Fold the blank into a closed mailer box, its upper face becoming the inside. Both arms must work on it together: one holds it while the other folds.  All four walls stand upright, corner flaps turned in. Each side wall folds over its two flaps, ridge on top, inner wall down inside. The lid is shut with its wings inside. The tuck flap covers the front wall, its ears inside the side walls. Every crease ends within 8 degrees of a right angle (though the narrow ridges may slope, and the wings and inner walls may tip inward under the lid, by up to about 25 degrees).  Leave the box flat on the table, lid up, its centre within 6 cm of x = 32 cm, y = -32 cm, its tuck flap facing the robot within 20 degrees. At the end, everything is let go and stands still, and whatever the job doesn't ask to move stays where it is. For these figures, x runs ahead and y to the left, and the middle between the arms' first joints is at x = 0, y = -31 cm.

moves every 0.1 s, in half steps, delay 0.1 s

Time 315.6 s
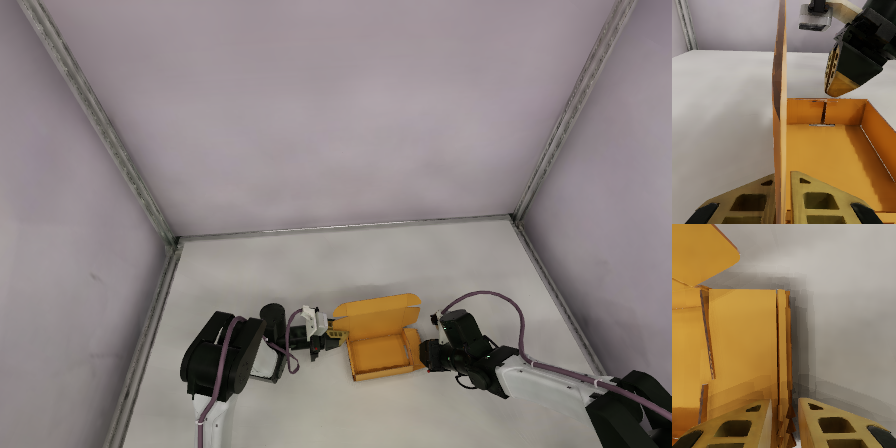C548 R549715340466582547594531513007 L502706349599508513514498401001

R471474526511506519500
R476478529511506515500
R479486525511504513500
R481490525509504513500
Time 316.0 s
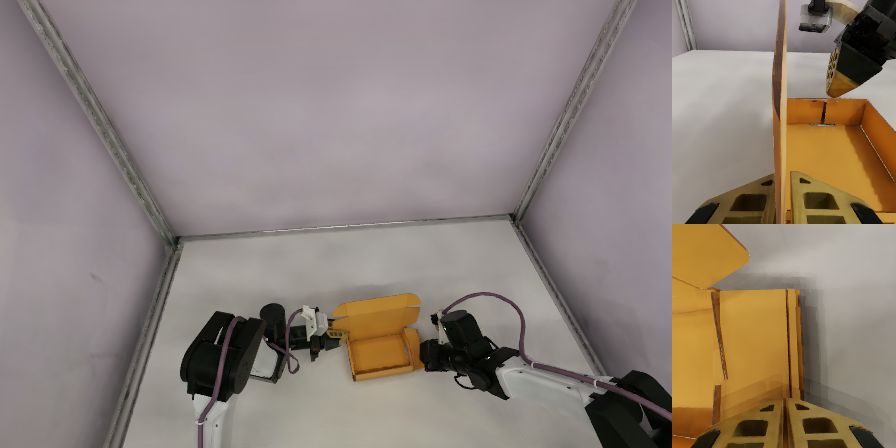C548 R548714340464580547593535511000 L502706349599508513514498401001

R487494523509504511500
R491496526507504510500
R495498526507504510500
R497500526507504510500
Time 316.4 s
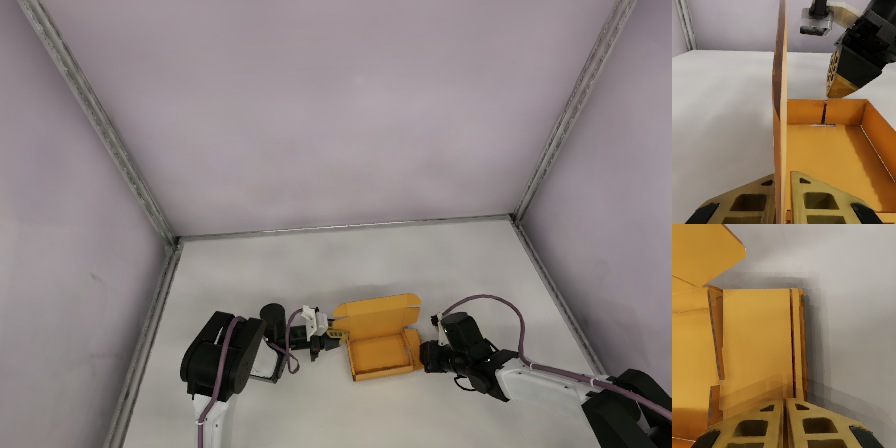C548 R548715340463580548593536511000 L502706349599508513514498401001

R502502528507504510500
R502500530510504509500
R498494530512502509500
R496494530512500509500
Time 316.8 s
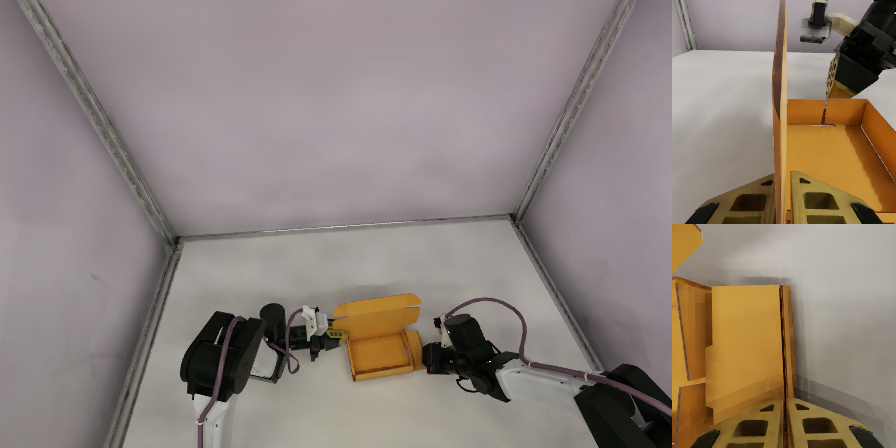C548 R550718340463580547592537510000 L502706349599508513514498401001

R496496530512502507500
R496496528510502507500
R497500526508502506500
R501504522508502506500
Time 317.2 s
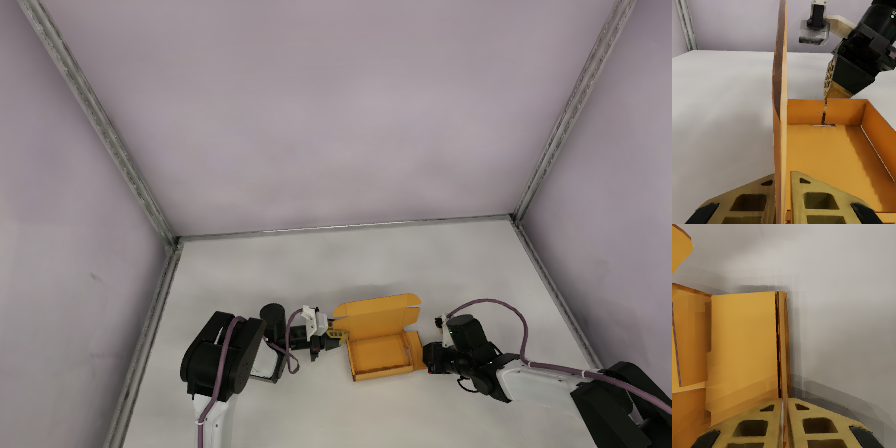C548 R550719341462579548592538511000 L502706349599508513514498401001

R499504522506502504500
R499502518506502504500
R497502516
R497502516
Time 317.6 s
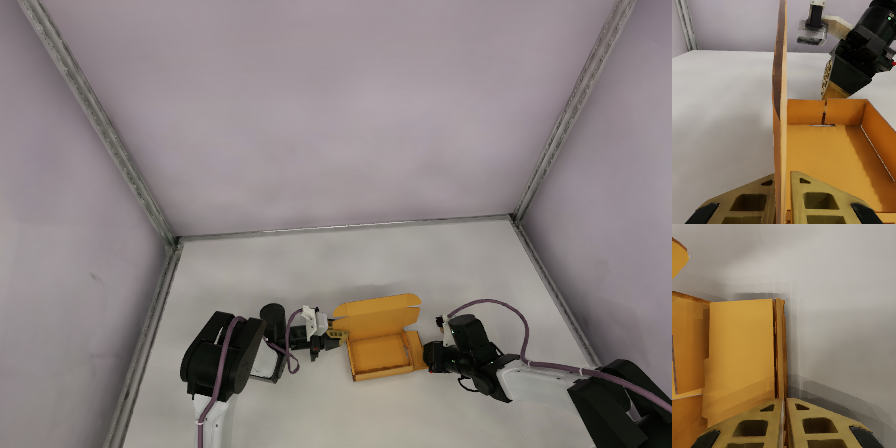C548 R551719342461577550591539511000 L502706349599508513514498401001

R497502516
R497502516
R497502512
R498502506
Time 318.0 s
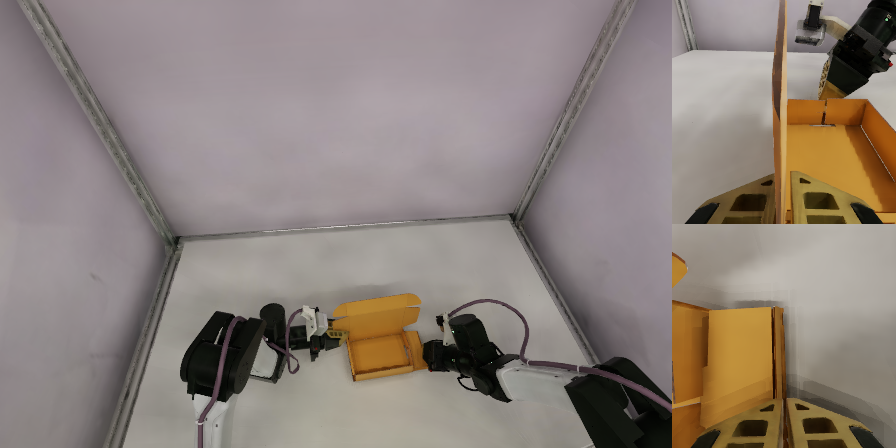C548 R551719343460576551591540511000 L502706349599508513514498401001

R498500504
R496500500
R496498500
R496498500
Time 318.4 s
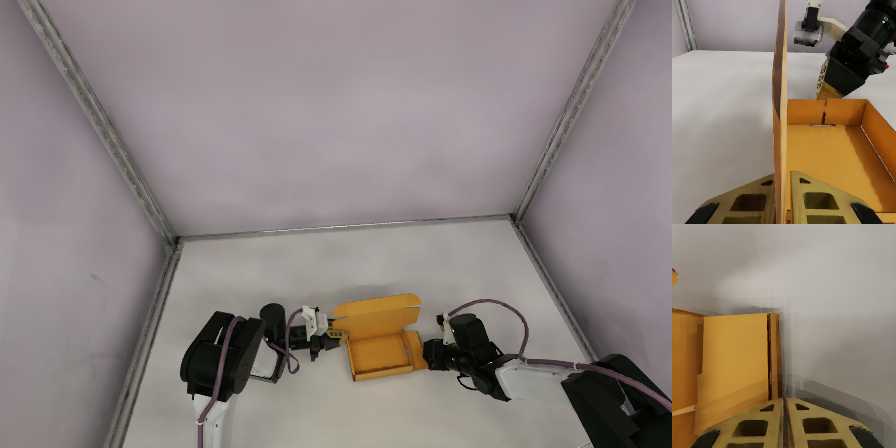C548 R551719344461576552591540511000 L502706349599508513514498401001

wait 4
R502488498
R508478498
R517466481498500500540
R524452463500498500540
R518452455514504501530
R517474449524512499505
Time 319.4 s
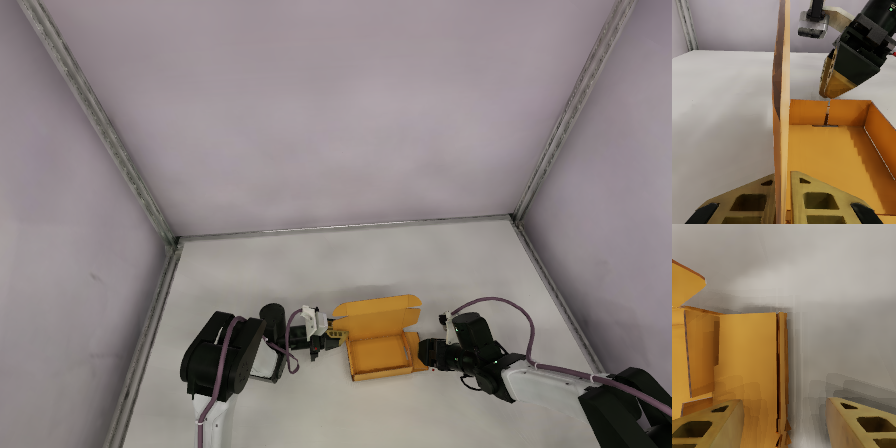C548 R552714342459575551590541511040 L502706349599508514514498401001

R515494447530518498500
R510486464540522500500
R507462488554528505500
R508450498560532507500
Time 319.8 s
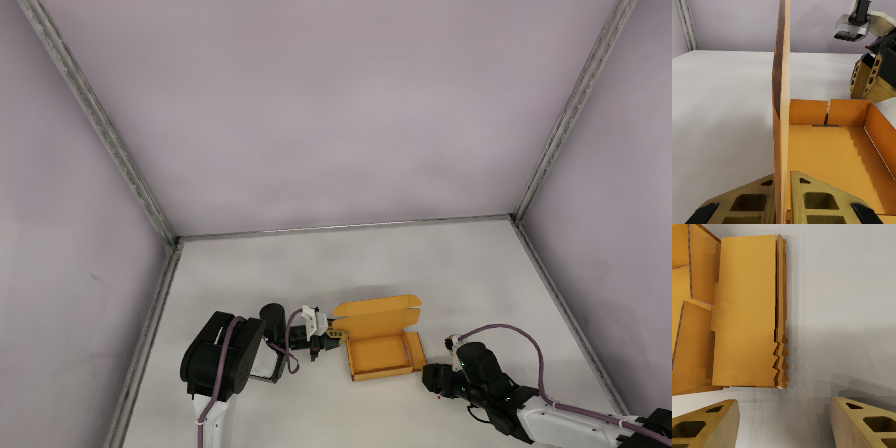C548 R553717329462575554592538512044 L502706349599508514514498401001

R509450513563502477500
R515450527567472448500
R514450535570448420500
R512456529573430404500
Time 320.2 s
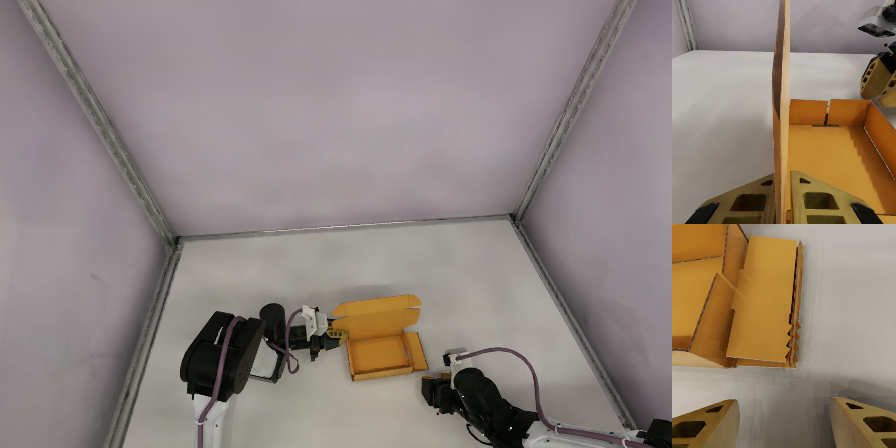C548 R552716326466565568594521526044 L502706349599508514514498401001

R511462523572422394500
R507464518572416388500
R507466518570414386500
R507468516570414386500
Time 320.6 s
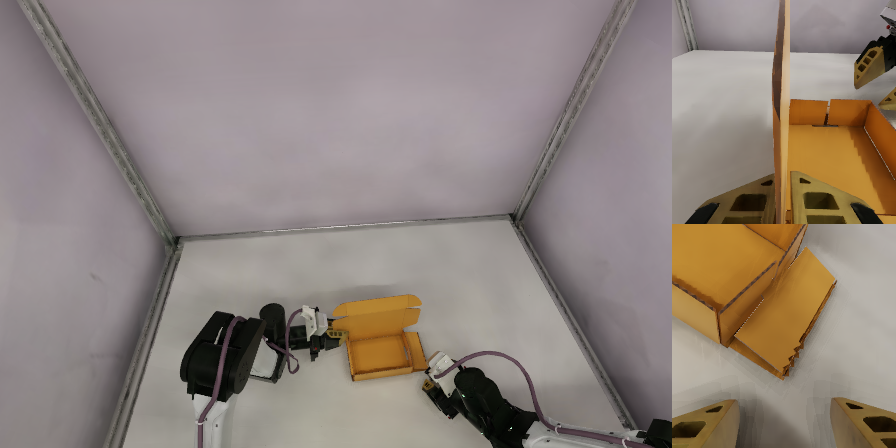C548 R553715327468563571577474558044 L502706349599508514514498401001

R495468520557438417500
R485470523543464450500
R479472527529484476500
R478472529523496489500
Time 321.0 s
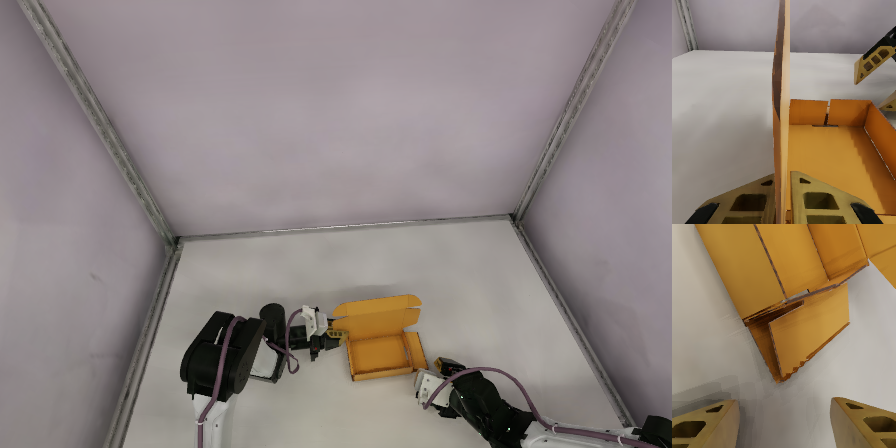C548 R552715327468562572532436570044 L502706349599508514514498401001

R485474525516502495500
R489476521516504499500
R491480524514504501500
R491482526514504501500
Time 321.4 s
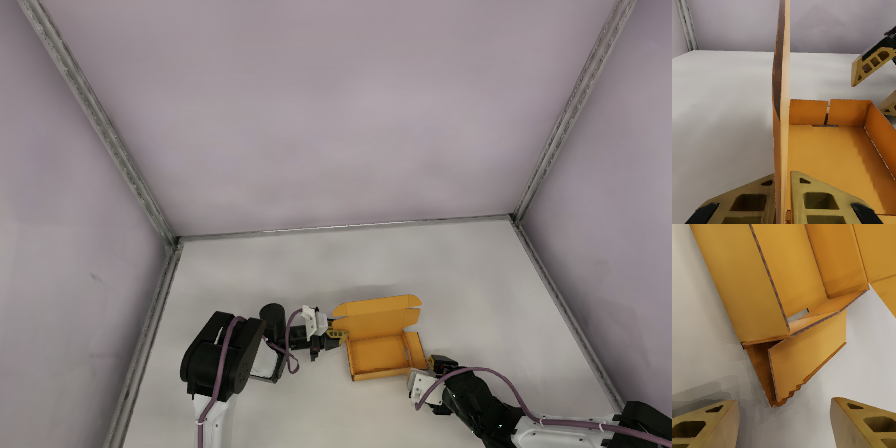C548 R548714329468561573526432569044 L502706349599508514514498401001

R493484526512504501500
R497486520510504501500
R501486514510504499500
R503486510510504499500
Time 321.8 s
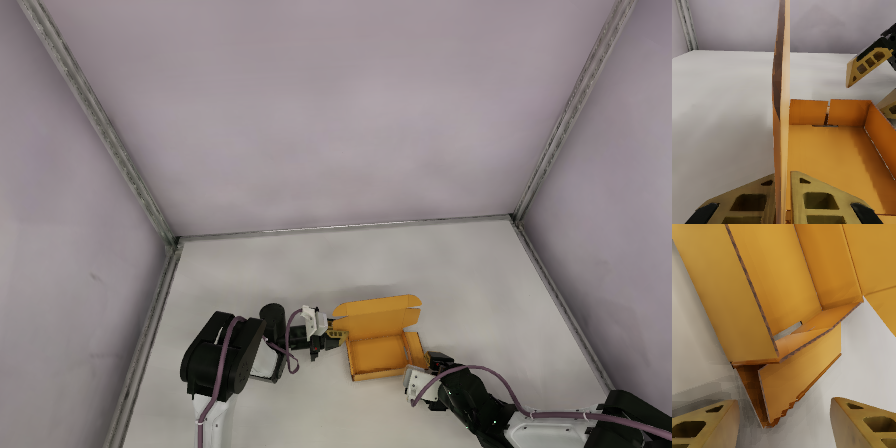C548 R546714331467559574526431567044 L502706349599508514514498401001

R505486510508504498500
R505486510508504498500
R505486510508504498500
R505486510508504498500
R504488508508504500500
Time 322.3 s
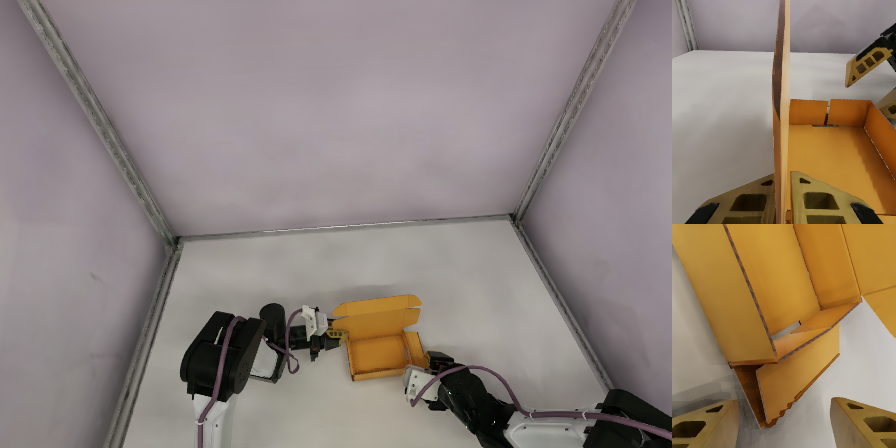C548 R547714332468559574526430567044 L502706349599508514514498401001

R502488508506502502500
R498488506506502502500
R496490504
R496490504
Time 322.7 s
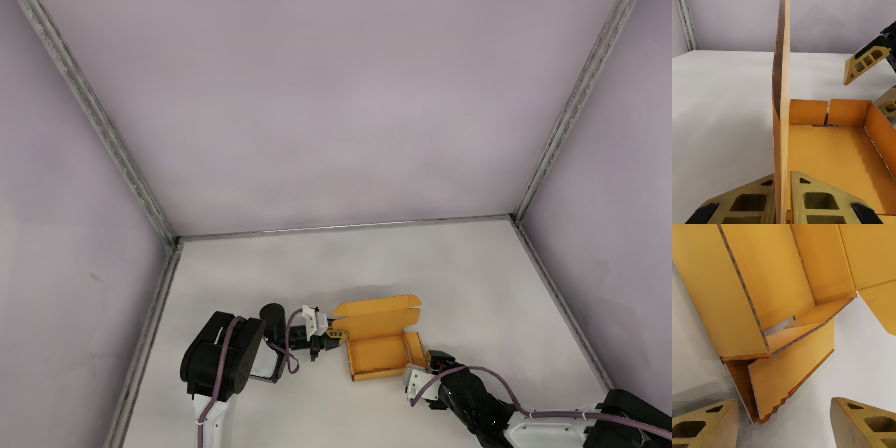C548 R547714332470558576526428565044 L502706349599508514514498401001

R496492502
R496496500
hold
hold
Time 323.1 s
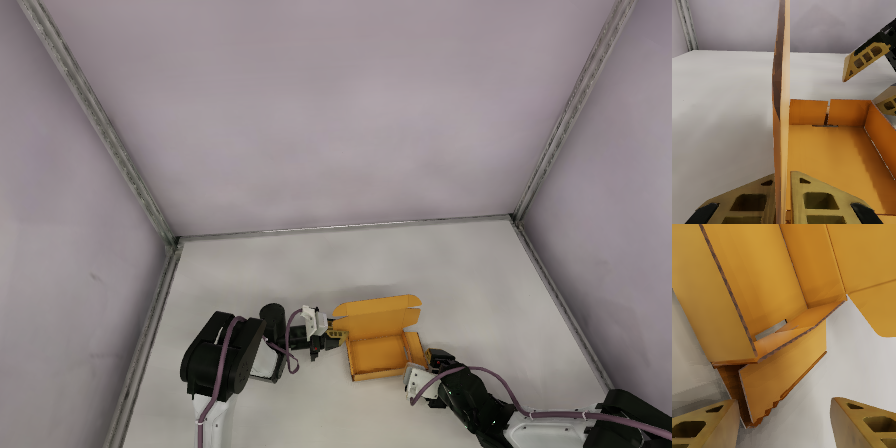C548 R547713333470556577527428564044 L502706349599508514514498401001

hold
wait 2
R500494492498498502507
R499488486498496502507
R495486486497496490516
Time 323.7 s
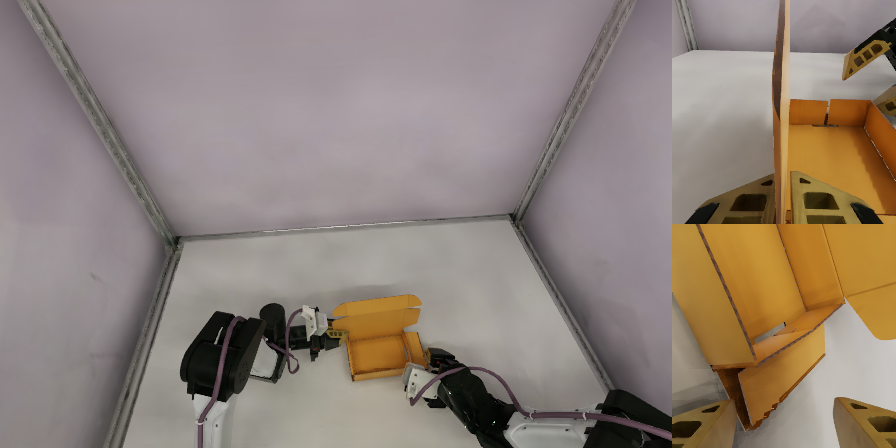C548 R547711333469555577527427563048 L502706349599508514514498401001

R495498486493494474512
R499510490488496459506
R500506498491498453500
R504506496491498451500
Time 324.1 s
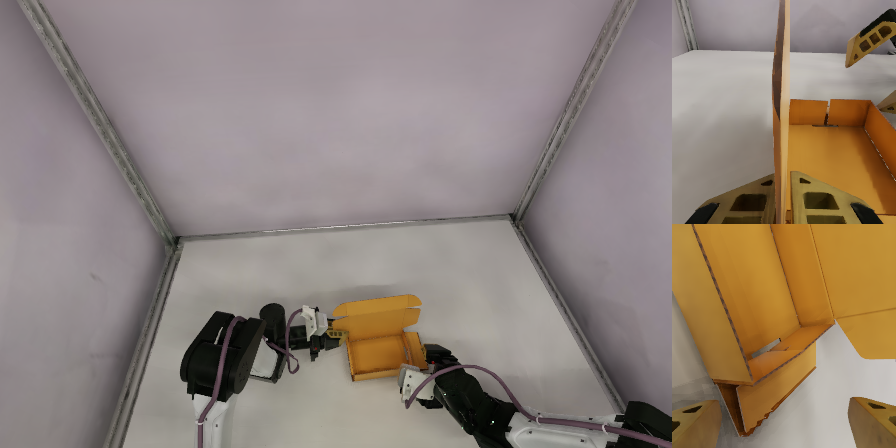C548 R543708332469557577520425563062 L502706349599508514514498401001

R510510495491498449500
R518518493488500457500
R523524491490502465500
R524530493489502475500
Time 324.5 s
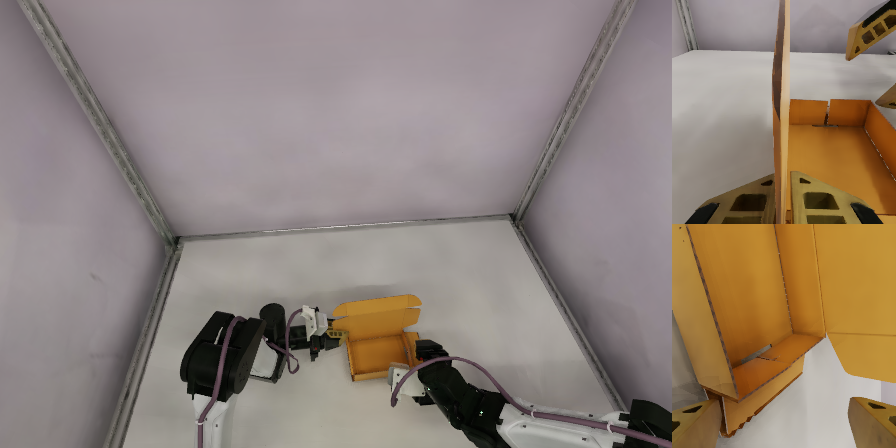C548 R541706333476560576509423564062 L502706349599508514514498401001

R518528497491500479500
R514524503493500484500
R512522507495500488500
R510516507495500490500
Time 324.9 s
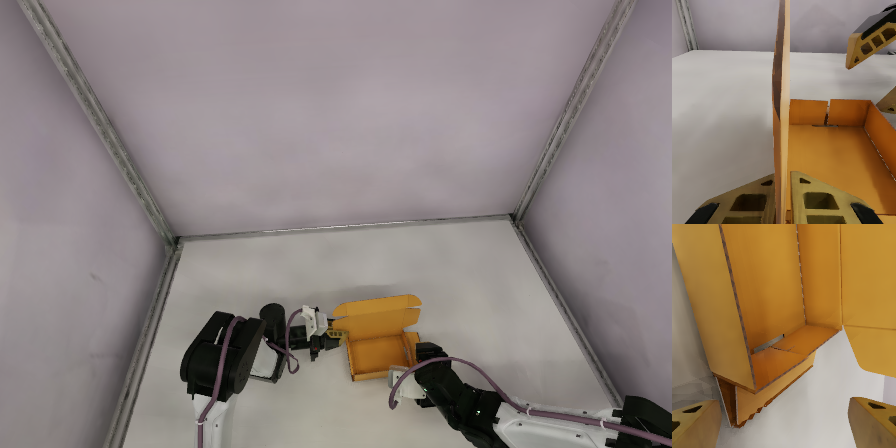C548 R542709332480564575503424565062 L502706349599508514514498401001

R508510506496500492500
R506506506496502494500
R506504506496502496500
R506504506
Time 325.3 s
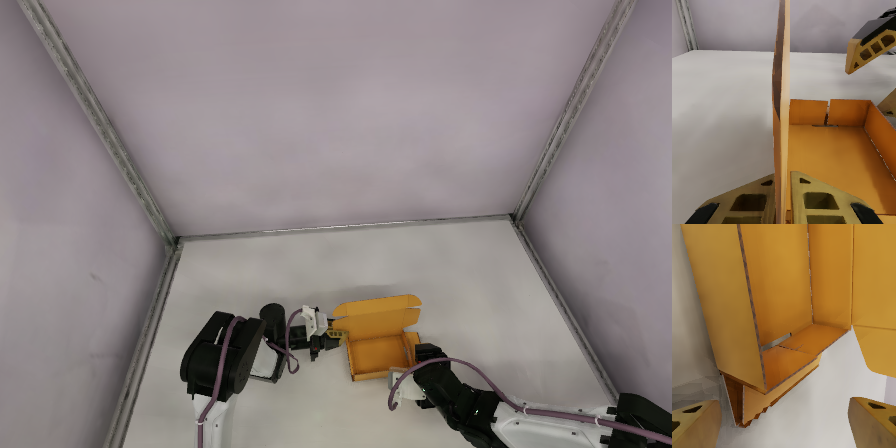C548 R542710332481565574501425566062 L502706349599508514514498401001

R506504506
R506504504
R506506502
R506508498496500494500
R504508496
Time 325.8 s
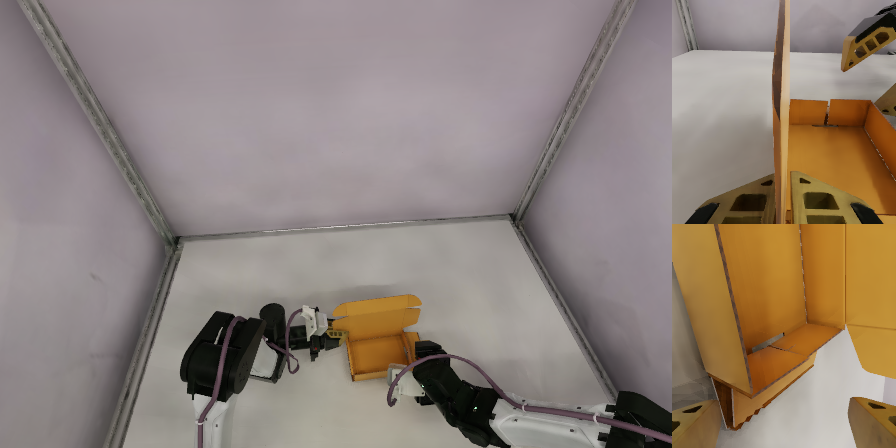C548 R543709333482565574502425566062 L502706349599508514514498401001

R502506496
R502502496
R500500498
hold
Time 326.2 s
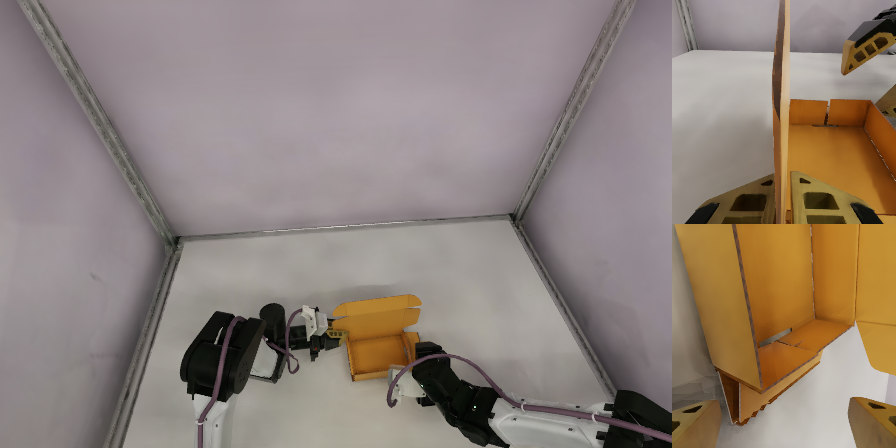C548 R543710333484566573500426567062 L502706349599508514514498401001

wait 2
R498498504
R497500510
R495502514
R495504518
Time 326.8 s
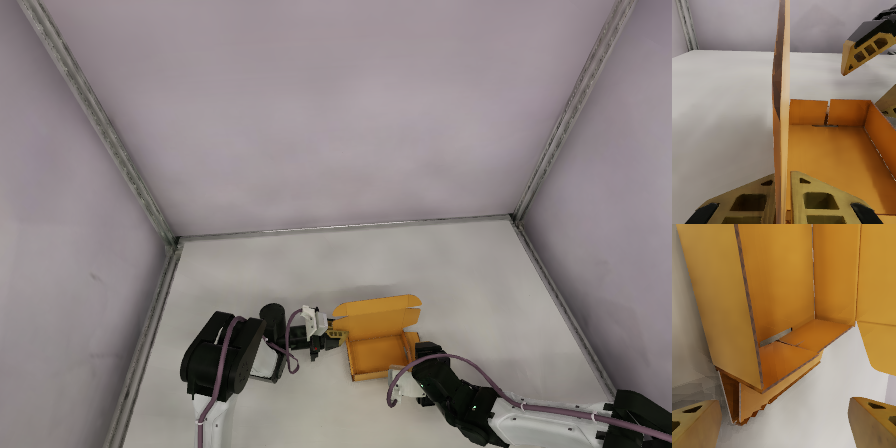C548 R543710333484566573500426567062 L502706349599508513514498401001

R493502518
R489500519504498506500
R487498519504498508500
R485496519505498510500
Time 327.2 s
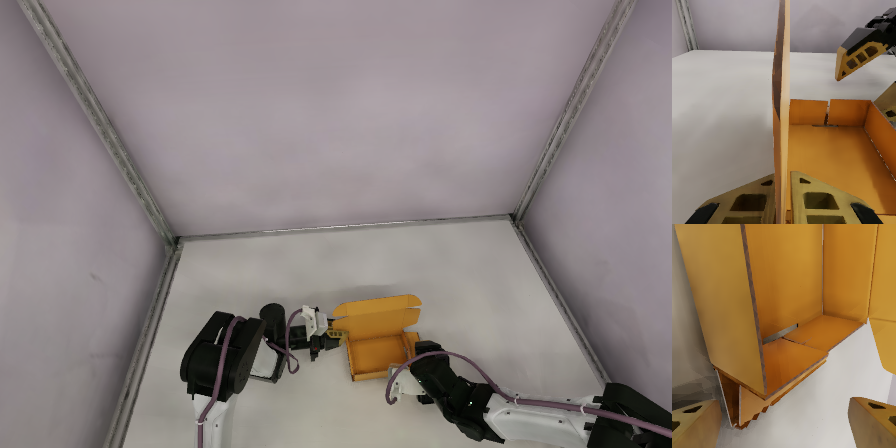C548 R544713334487568572498427568062 L502706349599508513514498401001

R483492519505498510500
R483492517505498510500
R483490515505498510500
R485490513505498510500
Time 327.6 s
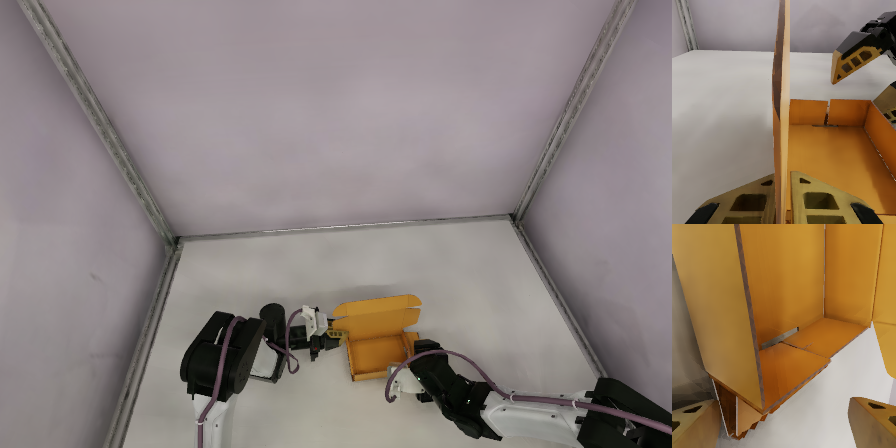C548 R544713336486568572498427568062 L502706349599508513514498401001

R485490511505498510500
R487490511504500508500
R487492509504500508500
R490492507504500508500
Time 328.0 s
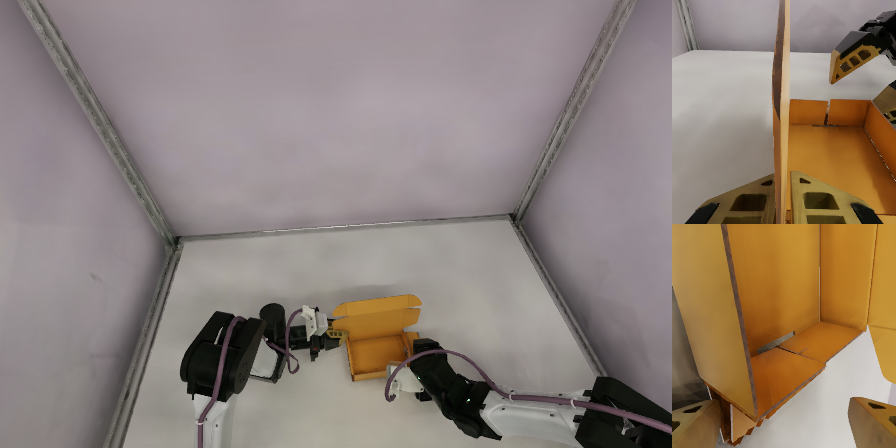C548 R543713336485567573498427568062 L502706349599508513514498401001

R494494506502500506500
R498496504
hold
hold
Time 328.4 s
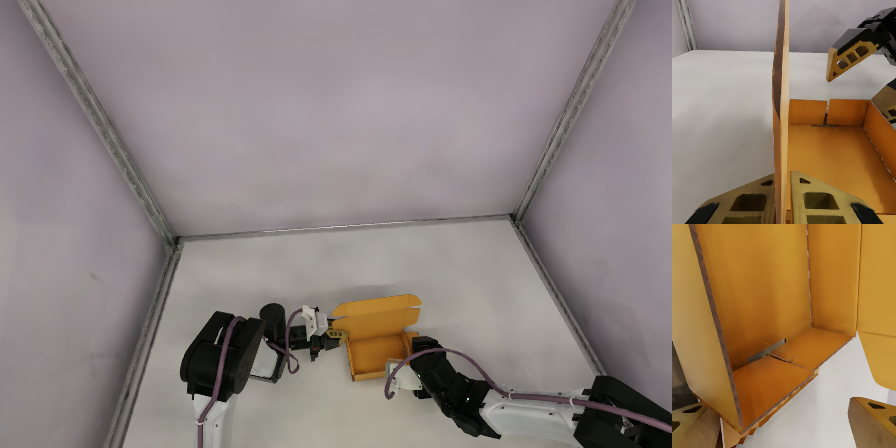C548 R542712337483566573500426567062 L502706349599508513514498401001

hold
R502500502500504504500
R504500506500508508500
R510498505495518520500
R514498503492526530500
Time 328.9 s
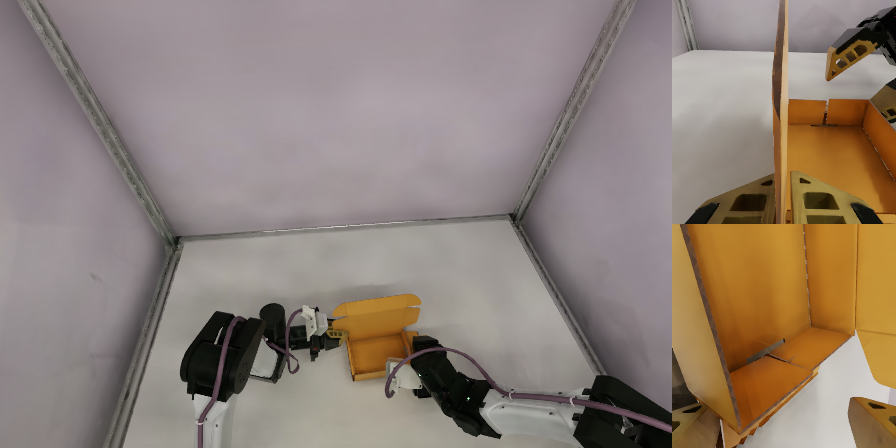C548 R543712338483566573503426567062 L502706349599508513514498401001

R518498499490532538500
R518496495490534542500
R523494491490536544500
R523492487490536546500
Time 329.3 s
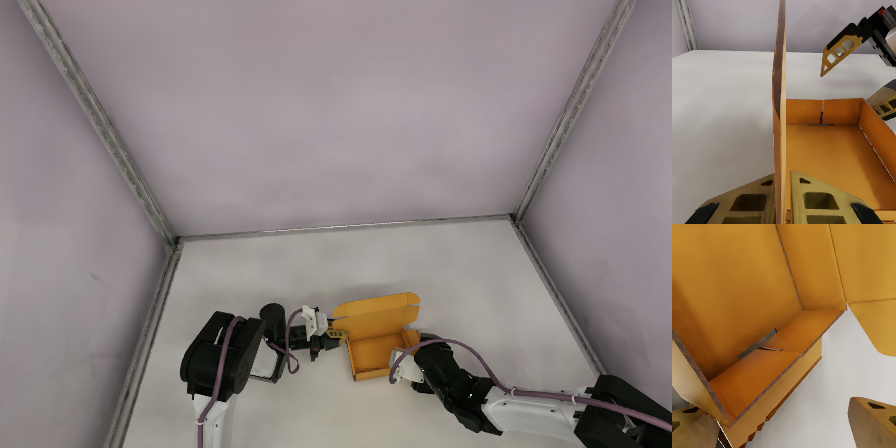C548 R545712339485566574525430567062 L502706349599508514514498401001

R521494485490536546500
R521498485490536546500
R521500483487536547500
R521502481487536547500
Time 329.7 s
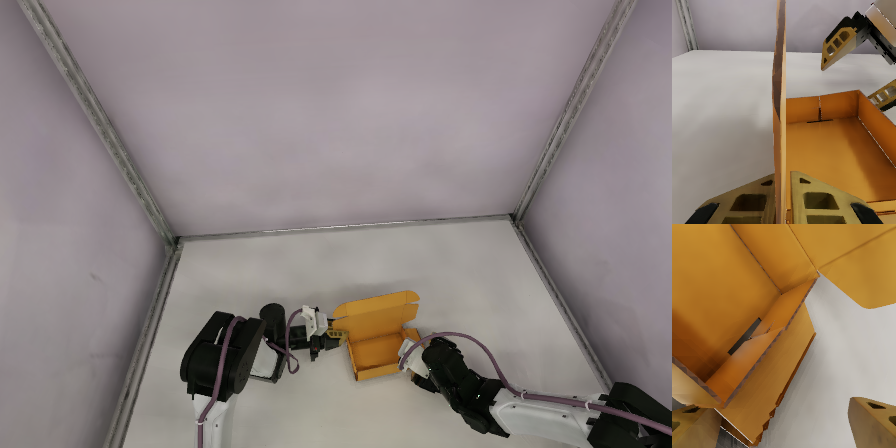C548 R548711339485565574547439563062 L502706349599508514514498401001

R517502483490526536500
R517506483490524534500
R521508481490526534500
R519508483490522528500
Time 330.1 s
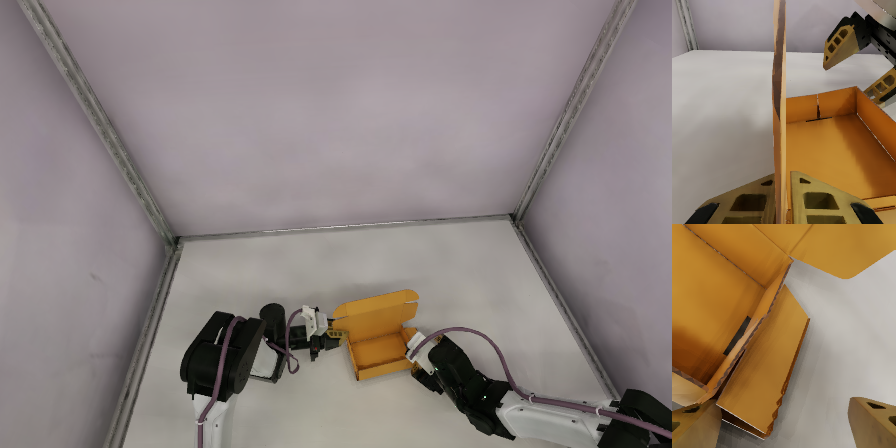C548 R550710338483565574568454556062 L502706349599508514514498401001

R519508483492526530500
R521508483490528534500
R519510483493522526500
R517506487495516518500
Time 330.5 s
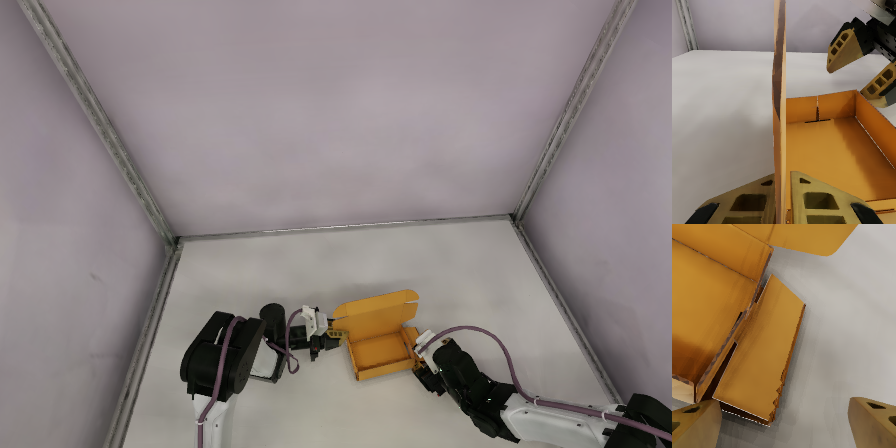C548 R551711337483566573579465550062 L502706349599508514514498401001

R511504489498508508500
R509504488498504504500
R511504489
R511504489
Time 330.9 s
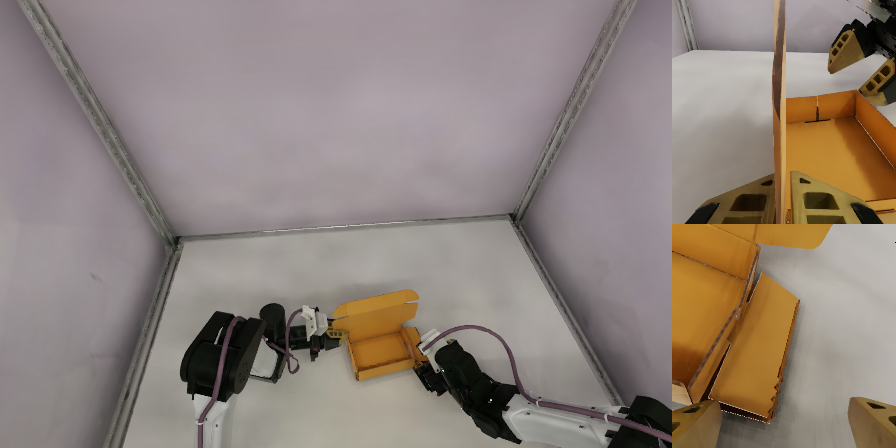C548 R552711337483566573584471545062 L502706349599508514514498401001

R509506488
R506506492
R504506494
R502504496
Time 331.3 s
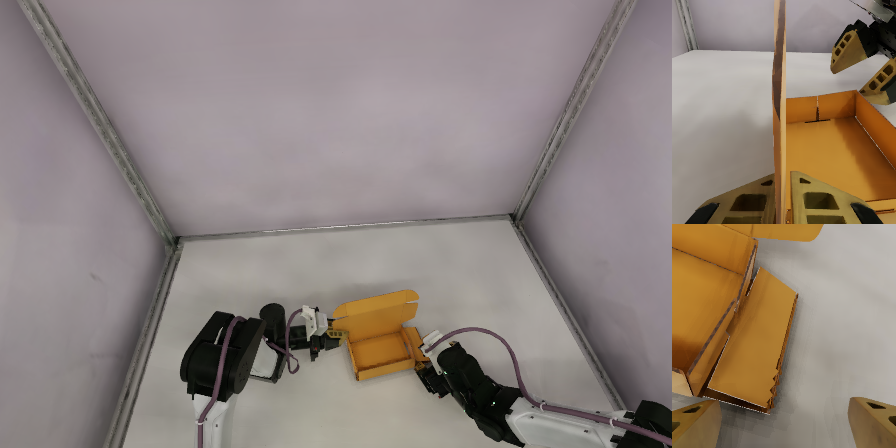C548 R553711336483566573585472545062 L502706349599508514514498401001

R502504498
R502502498
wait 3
R502502498
hold
hold
R506490492
R511476487
R505448488498508508500
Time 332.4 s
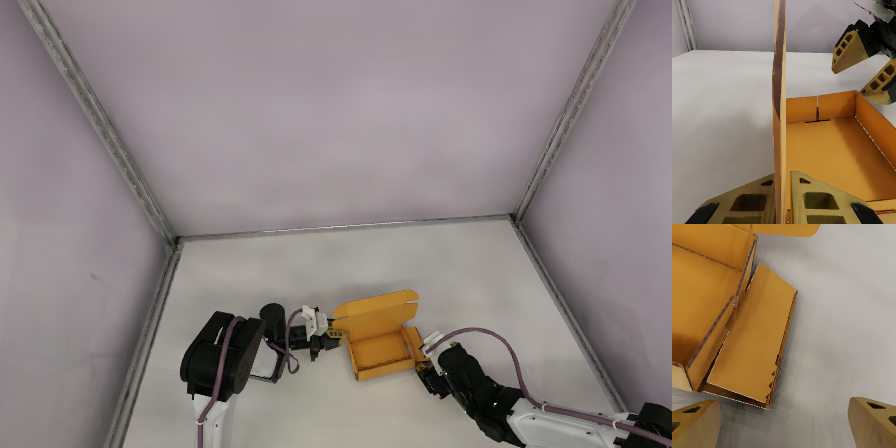C548 R554710335483566573585472545062 L502706349599508513514498401001

R498432494495518516500
R472448508493516514500
R453466523496512508500
R449490523496508502500
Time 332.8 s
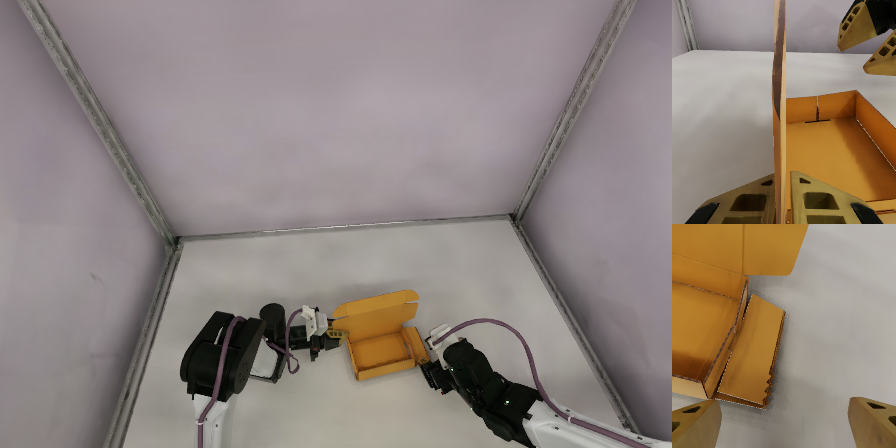C548 R553702335482565574589478541062 L502706349599508513514498401001

R465502518496506498500
R481502515500506498500
R489502513504506500500
R489508511504504500500
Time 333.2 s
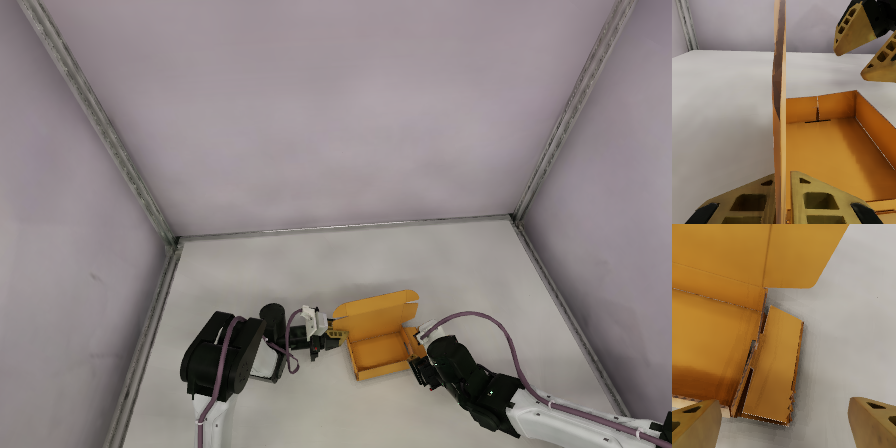C548 R548703337483567572589480540062 L502706349599508513514498401001

R487510511506504500500
R487508511506502502500
R489508511508502502500
R491508510508502502500
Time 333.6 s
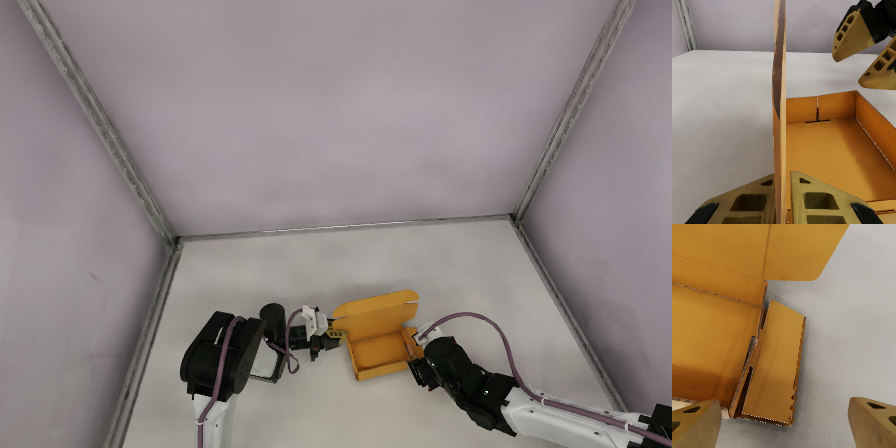C548 R548705337484568571590480540062 L502706349599508513514498401001

R492510508506502502500
R492510508506502502500
R492510508506502502500
R492512506506502502500
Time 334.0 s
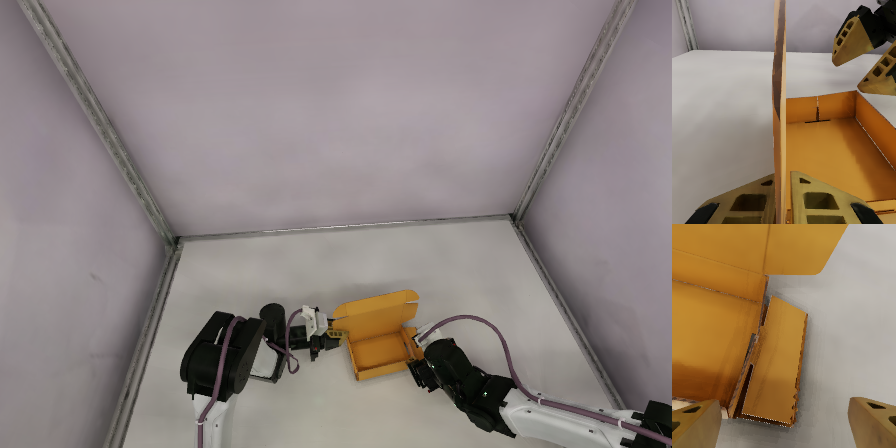C548 R548706337484568572590480540062 L502706349599508513514498401001

R492512506506502502500
R490506507506502502500
R490502507506502502500
R490498507508502502500
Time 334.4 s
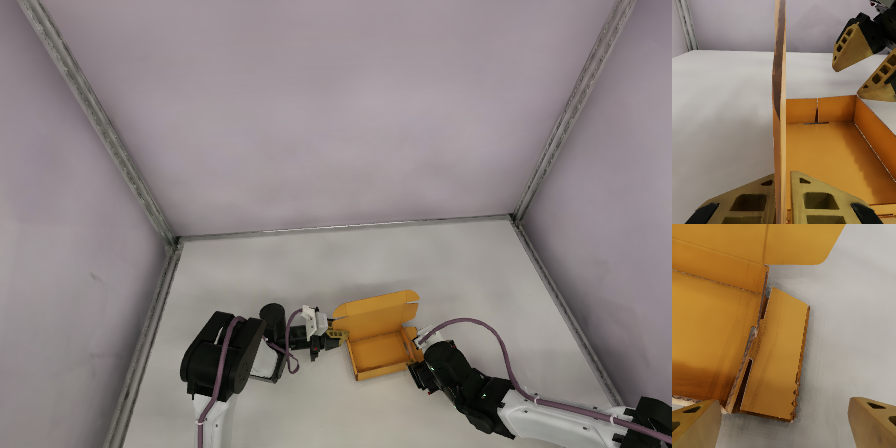C548 R548708336484568571590480539062 L502706349599508513514498401001

R490498507506502500500
R492500508506502500500
R492500508506502500500
R494498508506502500500
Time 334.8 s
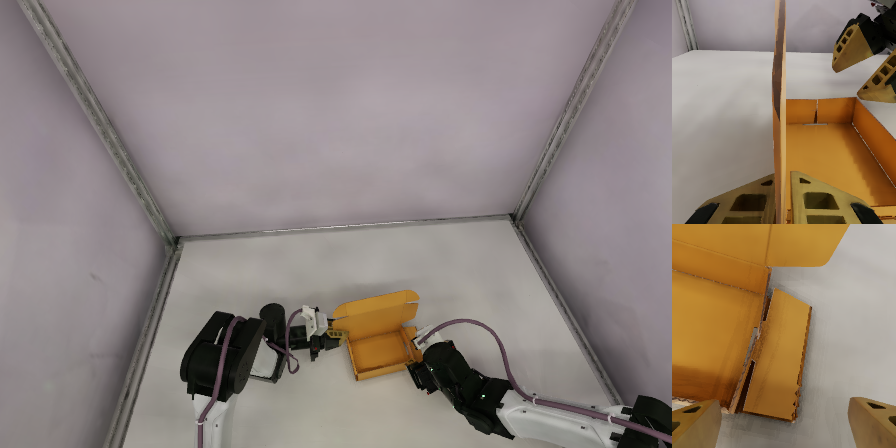C548 R548708336484568572590480539062 L502706349599508513514498401001

R496496506
R498496504
hold
hold
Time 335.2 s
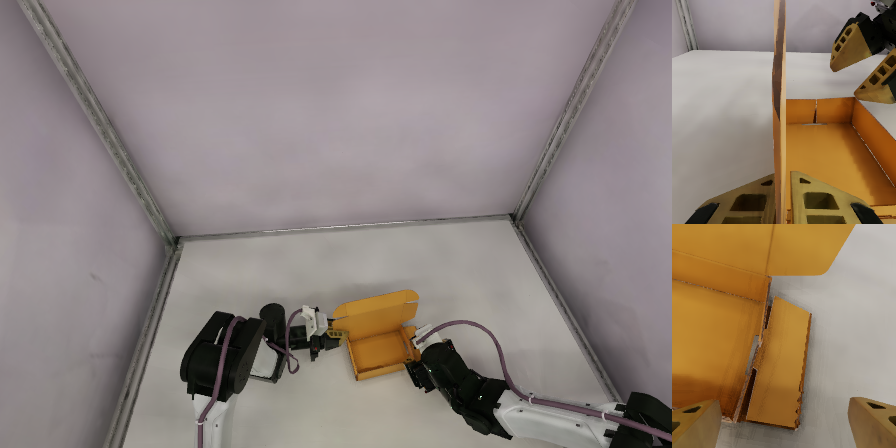C548 R547708337484566574590479538062 L502706349599508513514498401001

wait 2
R500504498
R500506498
R500508500
R500508500
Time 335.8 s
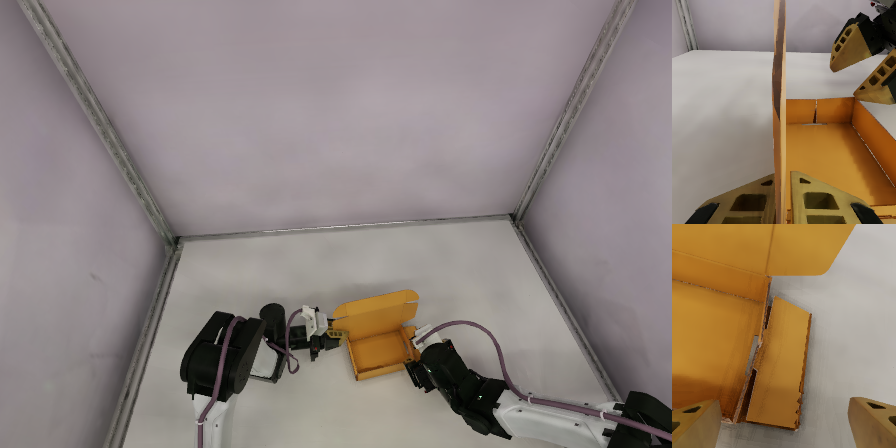C548 R547708337484566574590479538062 L502706349599508513514498401001

R502508498 L500500502498500500500
R502508496 L500502504494500498500
R504508494 L500502506492500498500
R504508496 L498502508490500497500
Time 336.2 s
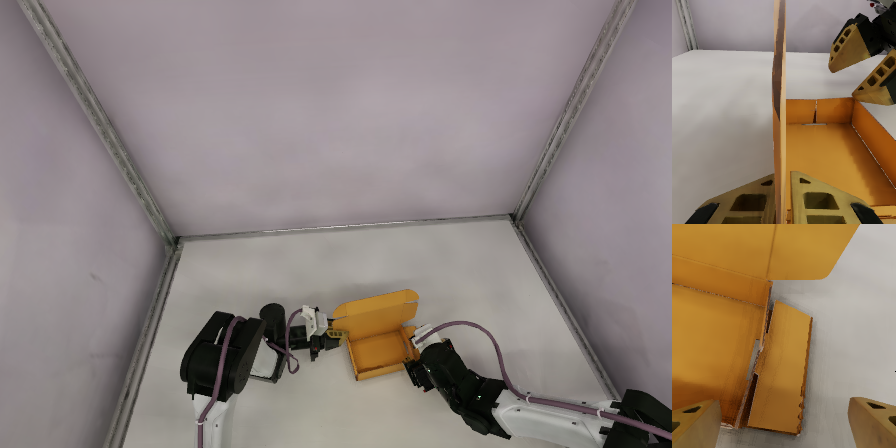C548 R546708338484565574590479538062 L502706349599508513514497401001

R504508496 L498502508492500498514
R504508496 L498502508494500498506
R504508496 L498504506
R504508496 L498504506
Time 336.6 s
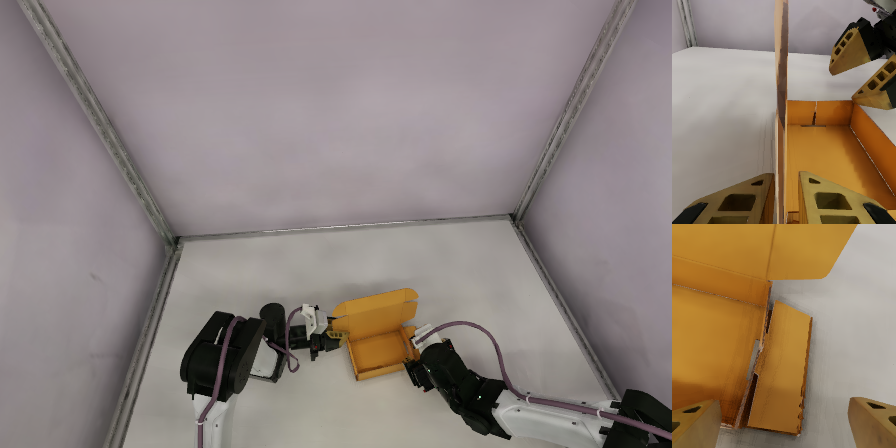C548 R546708338484565575590479537062 L502705349599508513514494401008

R504508496 L498504506
R504508496 L498504506
R504508496 L498504506
R504508496 L498502504500500500506
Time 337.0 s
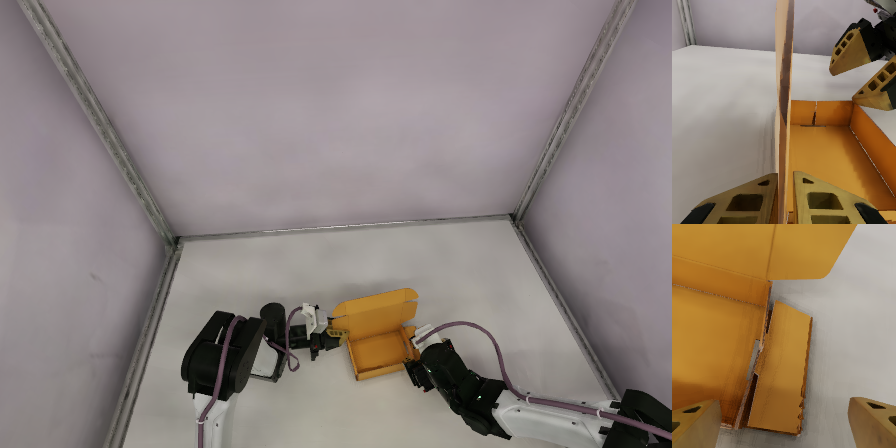C548 R546708338484564575590479537062 L502706350599508513514493401003

R502508496 L500500502500500500506
R502508494
R502508494
R502506496
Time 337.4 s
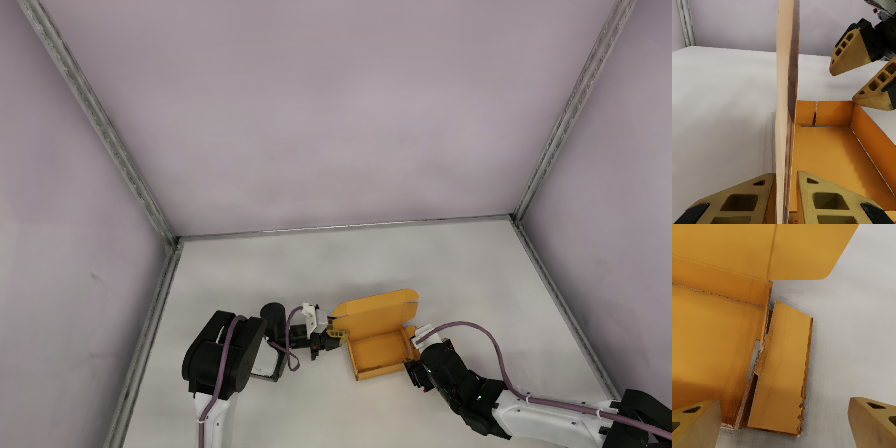C548 R546708338484564575590479537062 L502706350599507513513493401007

R502508496
R502506496 L500502500500500500505
R502506496 L500502500500500500505
R502506496
R502506496
R502506496
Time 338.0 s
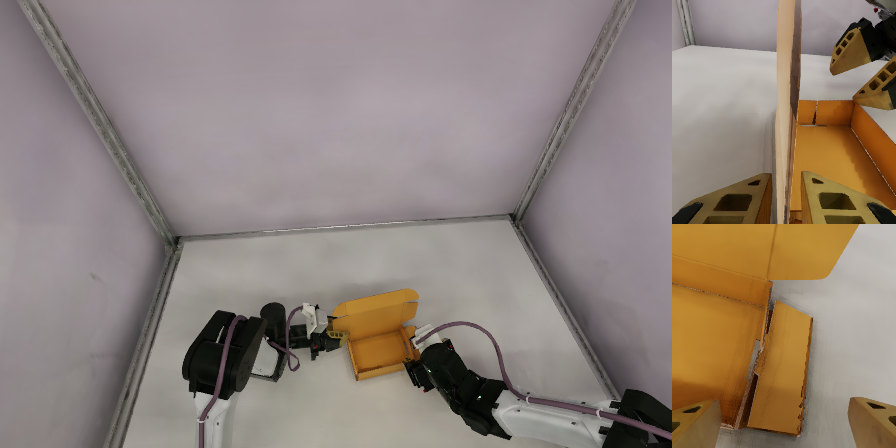C548 R546708338484564575590479537062 L502706350599507513513493401011

R502506496
R502506496 L500500500500500500509
R502506496 L500498500500500500509
R502506496 L500500500500500500505
R502504496
R502504498
